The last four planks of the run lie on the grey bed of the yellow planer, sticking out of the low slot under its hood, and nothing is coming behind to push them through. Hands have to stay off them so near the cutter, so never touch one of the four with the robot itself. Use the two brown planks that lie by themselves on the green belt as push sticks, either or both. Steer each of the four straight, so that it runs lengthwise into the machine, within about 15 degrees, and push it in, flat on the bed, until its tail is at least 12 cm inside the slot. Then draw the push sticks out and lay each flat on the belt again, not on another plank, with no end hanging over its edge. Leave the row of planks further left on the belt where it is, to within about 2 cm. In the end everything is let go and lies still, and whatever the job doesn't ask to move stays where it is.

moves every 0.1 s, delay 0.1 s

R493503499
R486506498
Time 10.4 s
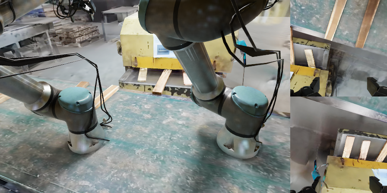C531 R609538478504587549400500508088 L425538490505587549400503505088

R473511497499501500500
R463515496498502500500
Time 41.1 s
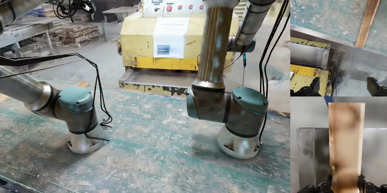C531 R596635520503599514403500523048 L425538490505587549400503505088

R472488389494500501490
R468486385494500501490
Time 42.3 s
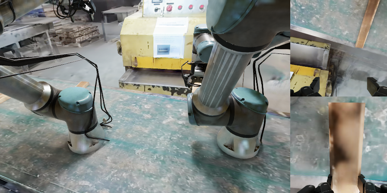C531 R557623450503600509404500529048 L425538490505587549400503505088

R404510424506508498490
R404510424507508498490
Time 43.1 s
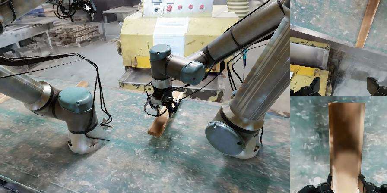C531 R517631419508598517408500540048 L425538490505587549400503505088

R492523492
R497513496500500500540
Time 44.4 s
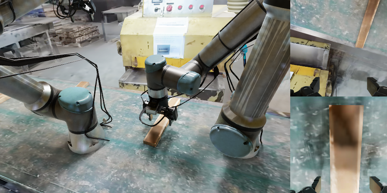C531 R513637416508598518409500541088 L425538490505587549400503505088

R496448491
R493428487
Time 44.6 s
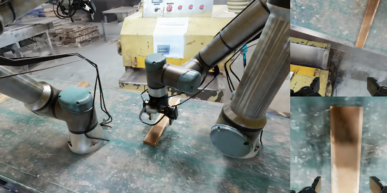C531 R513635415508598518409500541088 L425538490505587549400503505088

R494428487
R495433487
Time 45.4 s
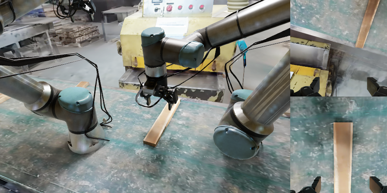C531 R512614411508598517409500541088 L425538490505587549400503505088

hold
hold
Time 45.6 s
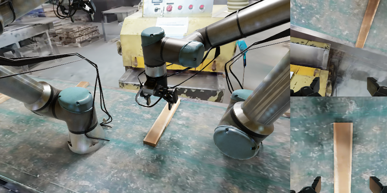C531 R511613411508598517409500541088 L425538490505587549400503505088

hold
hold
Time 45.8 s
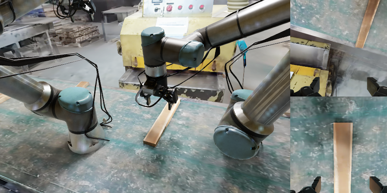C531 R511613411508598517409500541088 L425538490505587549400503505088

hold
hold
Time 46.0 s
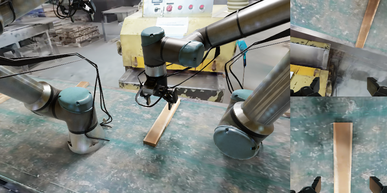C531 R511613411508598518409500541088 L425538490505587549400503505088

hold
hold
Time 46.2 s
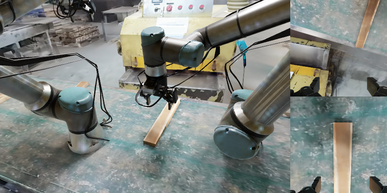C531 R511613411508598518409500541088 L425538490505587549400503505088

hold
hold
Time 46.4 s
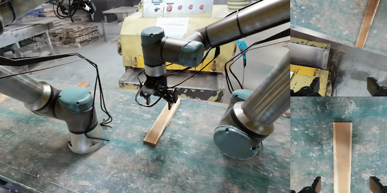C531 R511613411508598518409500541088 L425538490505587549400503505088

hold
hold
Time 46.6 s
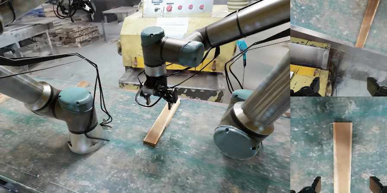C531 R511613411508598518409500541088 L425538490505587549400503505088

done
